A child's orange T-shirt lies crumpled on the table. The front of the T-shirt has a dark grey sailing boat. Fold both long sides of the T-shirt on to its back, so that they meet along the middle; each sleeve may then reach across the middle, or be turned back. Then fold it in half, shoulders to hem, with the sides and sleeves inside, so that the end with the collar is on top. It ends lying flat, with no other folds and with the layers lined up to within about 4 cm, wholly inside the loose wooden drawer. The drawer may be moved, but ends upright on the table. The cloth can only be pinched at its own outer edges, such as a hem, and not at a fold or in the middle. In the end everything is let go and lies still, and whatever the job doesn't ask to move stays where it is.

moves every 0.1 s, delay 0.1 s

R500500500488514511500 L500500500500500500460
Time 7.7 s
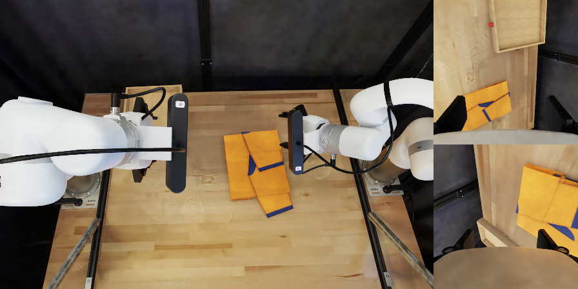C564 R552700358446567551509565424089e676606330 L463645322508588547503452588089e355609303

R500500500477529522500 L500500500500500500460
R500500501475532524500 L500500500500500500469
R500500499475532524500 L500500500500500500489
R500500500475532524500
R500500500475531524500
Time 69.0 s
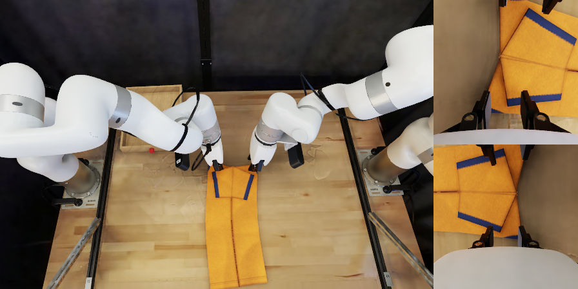C564 R531726337483597481503519598037e628604334 L502728338518597483512480403036e408606322

R502500503504498501500 L498498501505502500500
R502500502504498500500 L498499500504502500500
R501500501503499500500 L498499500
R500499502503499500500 L498498500503501500500
R501500503504499500500 L498498501504501500500
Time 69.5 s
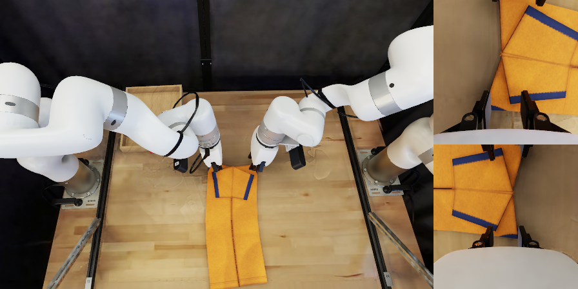C564 R532726338483598488500512599037e629604334 L501727338518598490509488401036e406605322

R501499502504499501500 L499498500504502500500
R502499502504498500500 L498499501504502501500
R502500502503498500500 L499499500503501500500
R501500502503499501500 L499498500503501500500
R502500503504499500500 L498498501504501500500
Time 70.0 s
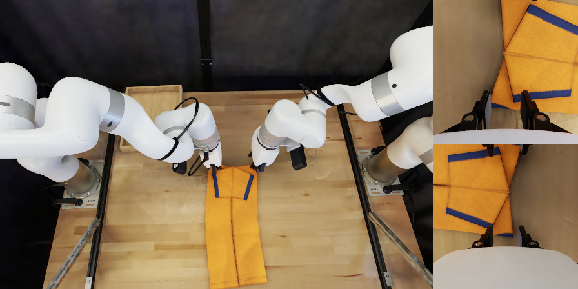C564 R532726339482598495497505600037e630604334 L501726338517598496506495400036e405605321

R502499502504498500500 L498498501504501500500
R500499502503499500500 L498499500503501500500
hold
hold
hold
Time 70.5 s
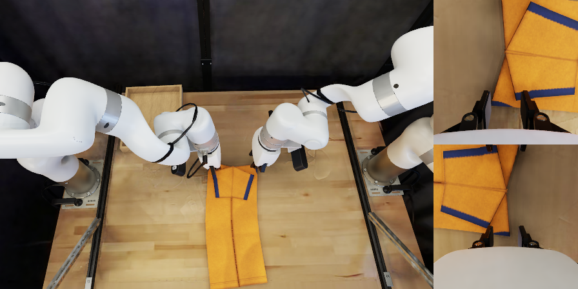C564 R533726340483598499496500600037e631603334 L500726339517599501505500400036e403604322

hold
L496500502e498499502
L486500507498500502500e491497508
L471499512496499504500e482494516
L459498516495499504500e471492521
L449497516494499504500e460492521
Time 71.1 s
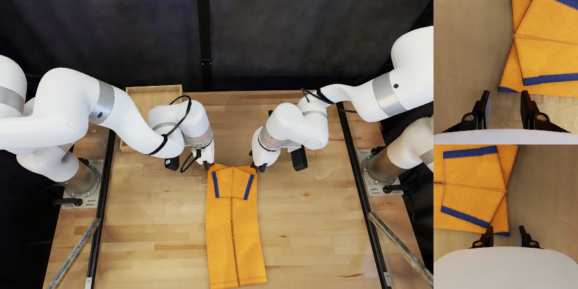C564 R533726340482598499496500600037e631603334 L494725342514599499505498400036e400603325

L441496516495499504500e451494518
L437495515496500504500e444497512
L434496513497500503500e440501503
L434498512500501503500e439505492
L435502510502501503500e443509482
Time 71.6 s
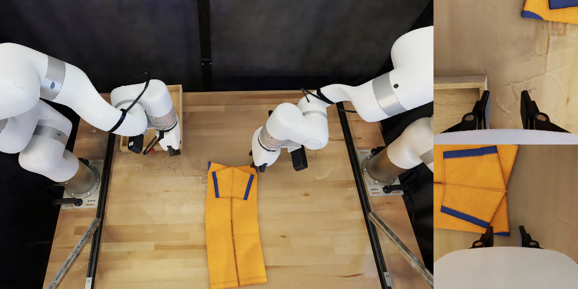C564 R533726340483598499496500600037e631603334 L465723351508599491506491401036e374601332

L440504509503500503500e449512475
L446507508505500504500e458514472
L456507507505499504500e469513472
L467507505504499503500e478511476
L480504503503500502500e487507485
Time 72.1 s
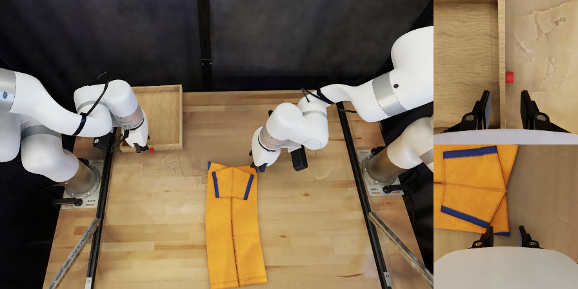C564 R533726340483598499496500600037e631603334 L434725356501600499506498400036e350607320

L492502501e495503494
L499501500
L500500500
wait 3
L501506500e509496497
L502520500e529489494
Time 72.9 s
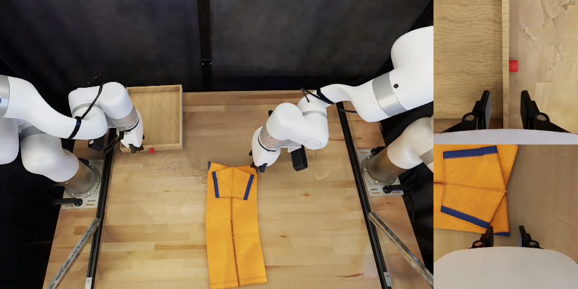C564 R533726340483598499496500600037e631603334 L431726357500600500506500400036e349608316

L497532500e545484495
L492529499e538488498
L493514498e517495499
L497504499
hold
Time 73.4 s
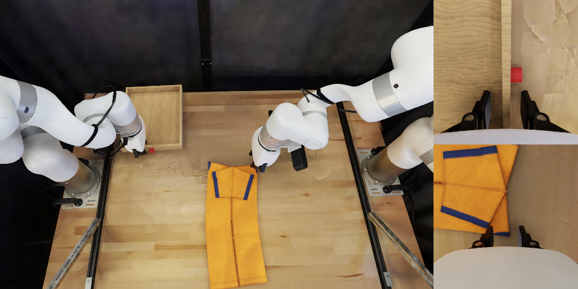C564 R533726340483598499496500600037e631603334 L431735357500600500505500400036e362603315

hold
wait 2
L500500500500499500464
L500500500500499500464
L500500500500500500475
L500500500500500500494
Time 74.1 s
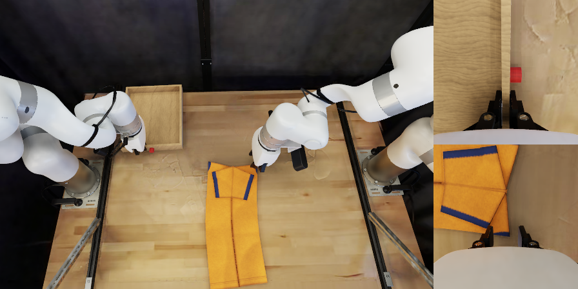C564 R533726340483598499496500600037e631603334 L431735357500600500506500400008e361604315

L500500500500500500493
L500500500500500500493
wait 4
L502494488e485505497
L503485466e457515494
L503483463e450520496
L503490482e472512499
L501497496
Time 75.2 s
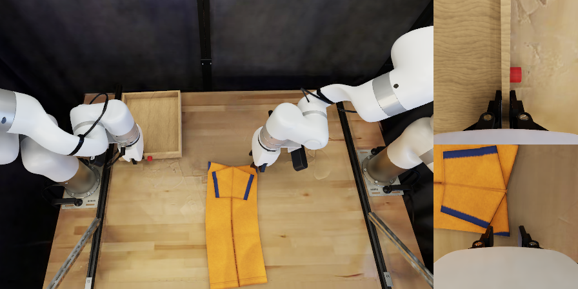C564 R533726340483598499496500600037e631603334 L431731347499600500507500400008e350608314

hold
hold
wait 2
L504498501e502499501
L513493503e511494505
L525488507e522489510
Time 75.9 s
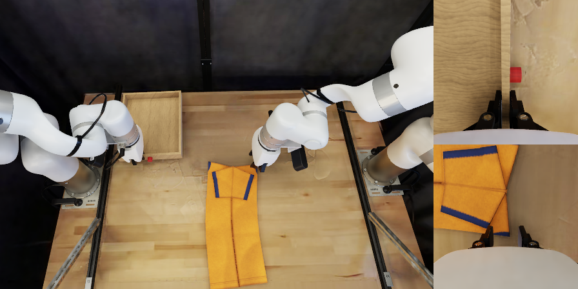C564 R533726340483598499496500600037e631603334 L432730346499600500506500400008e350608314

L538484510e534485514
L549483512e544484518
L559484513e553486520
L566488514e560490522
L572494513e565495522
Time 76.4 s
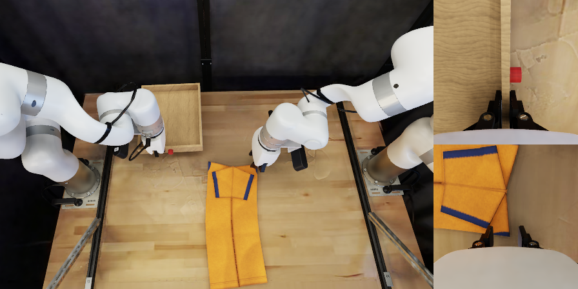C564 R533726340483598499496500600037e631603334 L454724351499600500506500400008e370602322

L574500512e568502521
L573507510500501499493e567509519
L570513508e564515516
L564517505e558519514
L555519504e550521511
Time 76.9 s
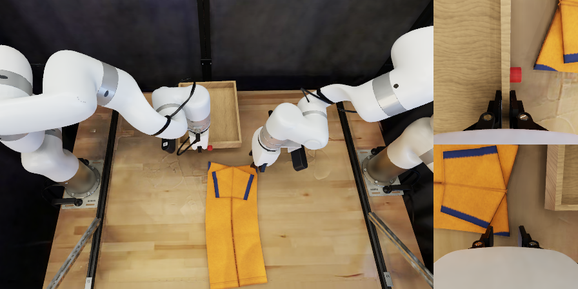C564 R533726340483598499496500600037e631603334 L489728356499600500505500400008e402604332

L545519502e540520508
L534515501e530517505
L521509501e517511503
L509503501e506504501
L502500500
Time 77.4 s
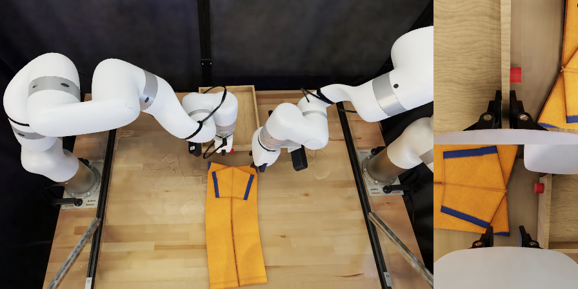C564 R533726340483598499496500600037e631603334 L505735356499600500505500400008e419612335

hold
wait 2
L500499501500501500530
L500500501500501500530
L500500500500500500525
L499501500500500500508
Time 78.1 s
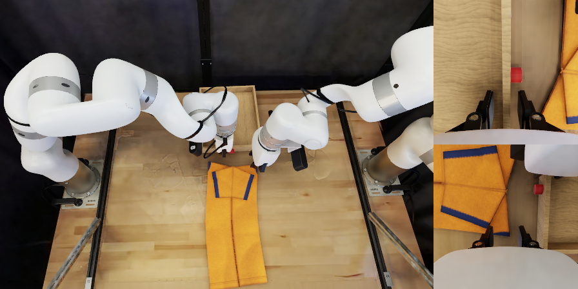C564 R533726340483598499496500600037e631603334 L506735356500600500504500400030e419612335

hold
hold
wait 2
L499495497500501499500
L498490494500501498500
L498487492500501497500
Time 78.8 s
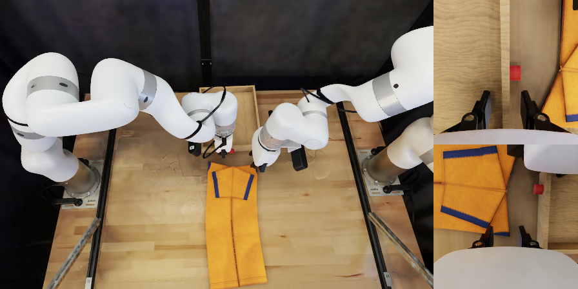C564 R533726340483598499496500600037e631603334 L506734356501600500504500400037e418612335

L497488491500502497500
L497488491
L497491493500501499500
L498495493500502497500
L497500491499502497500
